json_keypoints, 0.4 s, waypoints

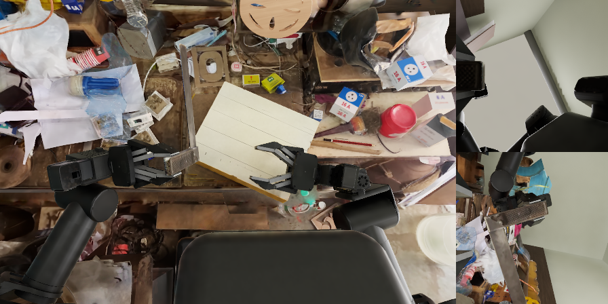R 296 -26 206, 17 98 13, 96 -19 20, 59. L 275 143 289, -11 -91 40, -90 -8 -42, 32. Camera 151 37 792, 28 0 -96, 0 -100 0
{"right": {"points": [276.1, -143.6, 190.7, 258.2, -18.8, 198.4, 333.6, -33.7, 214.5]}, "left": {"points": [287.4, 252.0, 241.6, 251.1, 140.5, 278.2, 298.0, 144.5, 300.1]}}

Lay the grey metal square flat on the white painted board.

{"right": {"points": [306.4, -45.2, 183.6, 255.0, 67.7, 207.1, 328.0, 68.2, 234.6]}, "left": {"points": [287.3, 252.0, 241.6, 265.5, 141.8, 284.9, 283.6, 143.3, 293.3]}}
